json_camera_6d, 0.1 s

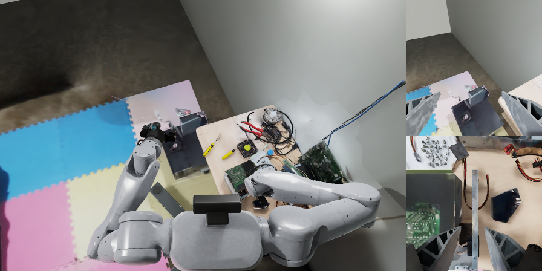R 228 250 1160, 9 33 94, 44 83 -34, 30. L -173 -41 1106, 11 -53 84, 99 13 -5, 83. Camera 1268, 2 -40 -92
{"right": {"position": [0.228, 0.250, 1.160], "rotation": [0.894, -0.442, 0.074, 0.440, 0.832, -0.338], "gripper": 0.030}, "left": {"position": [-0.173, -0.041, 1.106], "rotation": [0.077, -0.838, -0.540, 0.991, 0.126, -0.053], "gripper": 0.083}}

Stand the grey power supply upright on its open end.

{"right": {"position": [0.230, 0.256, 1.168], "rotation": [0.893, -0.444, 0.076, 0.442, 0.829, -0.343], "gripper": 0.030}, "left": {"position": [-0.173, -0.041, 1.106], "rotation": [0.077, -0.838, -0.540, 0.991, 0.126, -0.053], "gripper": 0.083}}
